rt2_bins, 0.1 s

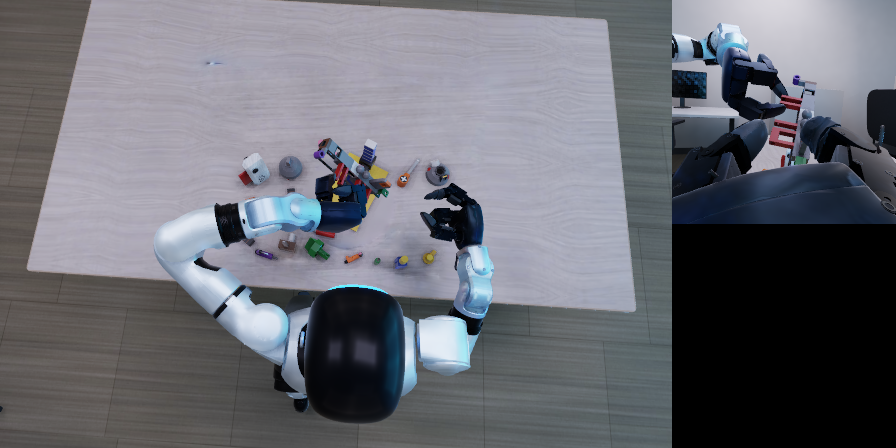R 248 -140 246, 22 94 28, 97 -25 6, 26, tips -17 74 127, -16 107 126, -51 51 53. L 288 31 262, 94 -10 -32, -31 -64 -71, 19, tips 1 70 125, 3 95 131, 43 43 56. Camera 31 27 996, 23 1 -97, 3 -100 0

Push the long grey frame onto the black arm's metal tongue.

0 131 133 123 129 134 124 195 128 128 128 128 128 128 128 128 128 128 128 128 128 128 128 255 128 128 128 128 128 128 128 128 128
